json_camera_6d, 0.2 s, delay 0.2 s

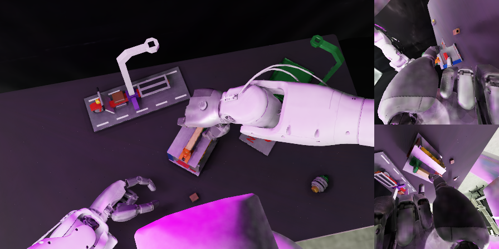R 28 12 918, -3 28 96, 85 52 -12, 27, tips -49 -75 200, -46 -110 199, -28 -77 98, -6 -78 91, 12 -85 82. L -85 184 943, 90 11 42, -27 -63 73, 34, tips -48 76 197, -48 119 197, -26 79 99, -6 81 93, 13 87 83. Camera 1059, 0 -30 -96
{"right": {"position": [0.028, 0.012, 0.918], "rotation": [0.533, -0.808, 0.251, 0.845, 0.521, -0.120], "gripper": 0.027, "thumb": [-0.049, -0.075, 0.200], "index": [-0.046, -0.110, 0.199], "middle": [-0.028, -0.077, 0.098], "ring": [-0.006, -0.078, 0.091], "little": [0.012, -0.085, 0.082]}, "left": {"position": [-0.085, 0.184, 0.943], "rotation": [-0.349, 0.768, 0.537, -0.266, -0.631, 0.729], "gripper": 0.034, "thumb": [-0.048, 0.076, 0.197], "index": [-0.048, 0.119, 0.197], "middle": [-0.026, 0.079, 0.099], "ring": [-0.006, 0.081, 0.093], "little": [0.013, 0.087, 0.083]}}

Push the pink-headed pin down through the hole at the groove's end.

{"right": {"position": [0.028, 0.012, 0.919], "rotation": [0.533, -0.808, 0.251, 0.846, 0.520, -0.120], "gripper": 0.030, "thumb": [-0.049, -0.076, 0.200], "index": [-0.046, -0.109, 0.198], "middle": [-0.028, -0.077, 0.098], "ring": [-0.006, -0.078, 0.091], "little": [0.012, -0.085, 0.082]}, "left": {"position": [-0.099, 0.221, 0.952], "rotation": [-0.770, 0.212, 0.602, 0.091, -0.897, 0.433], "gripper": 0.033, "thumb": [-0.048, 0.075, 0.197], "index": [-0.047, 0.118, 0.197], "middle": [-0.026, 0.079, 0.099], "ring": [-0.006, 0.081, 0.093], "little": [0.013, 0.087, 0.083]}}
